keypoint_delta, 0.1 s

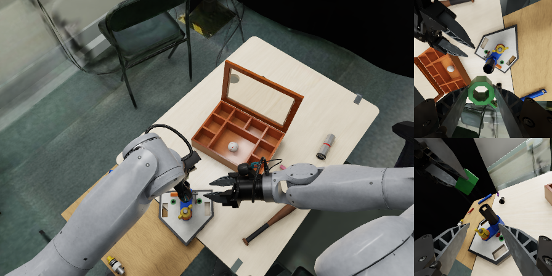R 9 774 253, -93 36 9, 29 56 78, 53. L -72 701 272, 11 95 30, -82 26 -52, 44. Camera 902, 0 88 47, 100 0 0

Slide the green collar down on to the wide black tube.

R500500500501502504499498497 L510507514519495494446522453
